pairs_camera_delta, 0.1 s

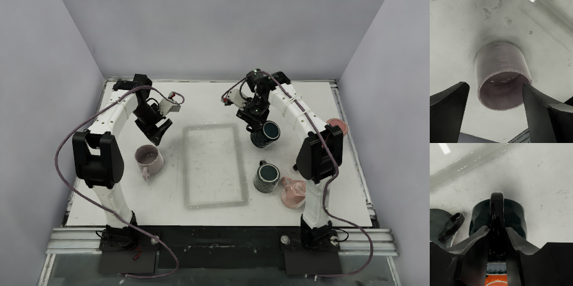R 150 -68 977, -22 36 90, 37 -83 43, 14. L -229 -24 980, 27 44 86, 62 60 -50, 61. Camera 962, -1 -51 -86

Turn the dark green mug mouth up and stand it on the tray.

R: position x=-32 y=-21 z=-29 rotation rx=+7.0 ry=-9.8 rz=+12.7 grip=-14 | L: position x=+31 y=+10 z=-16 rotation rx=-11.7 ry=+1.6 rz=-11.9 grip=+1
